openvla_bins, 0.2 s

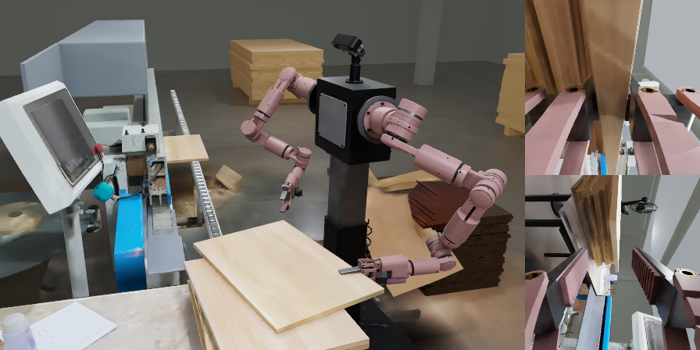R 78 114 1928, -26 44 -86, -3 -90 -45, 45. L 239 293 1463, -98 7 -19, 0 -94 -34, 15. Camera 923, 0 -94 -34

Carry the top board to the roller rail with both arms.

131 133 120 124 126 129 140 127 126 133 129 126 128 0
